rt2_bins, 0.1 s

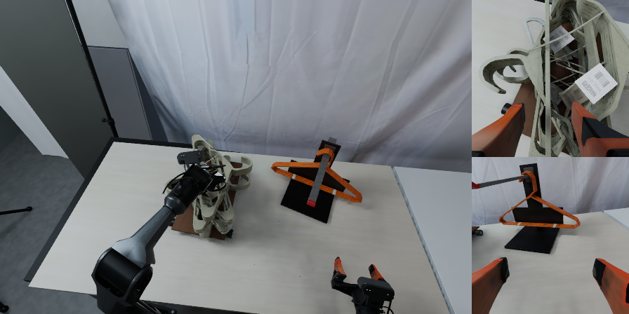R 178 -305 180, 97 -6 -24, -9 -99 -12, 100. L 383 200 240, 50 15 -86, 28 -96 0, 51. Camera -95 46 946, 66 4 -75, 9 -100 2

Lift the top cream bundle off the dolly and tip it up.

0 128 128 128 128 128 128 0 129 128 125 127 129 128 128
